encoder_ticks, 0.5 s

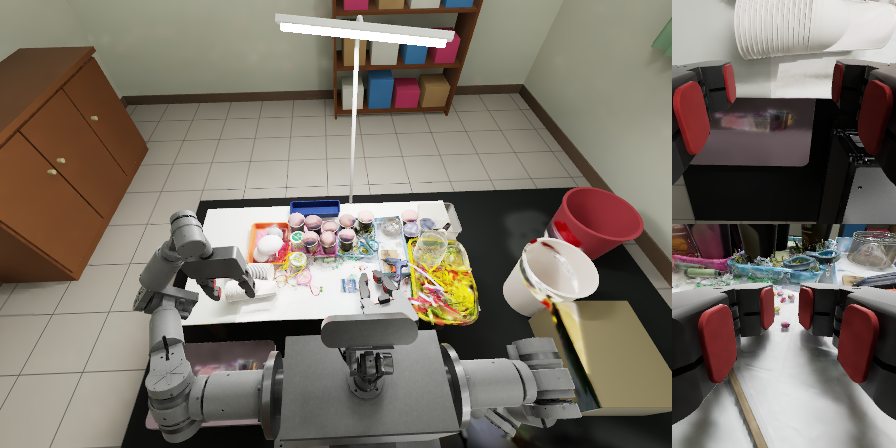R joints 98 -80 -140 -111 -36 55 49, 493 -101 30, 92 20 -33, 21 -98 1, 36. L joints -149 -62 125 -113 -73 132 -66, 390 424 133, 3 -2 -100, -1 -100 2, 106. Camera -127 54 1184, 62 -2 -79, -4 -100 -1
3167,1136,454,787,1637,2679,2608,36,348,1344,3476,765,1221,3555,1296,106

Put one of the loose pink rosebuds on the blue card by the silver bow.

3160,1133,457,797,1629,2666,2612,47,348,1344,3476,765,1221,3555,1296,106
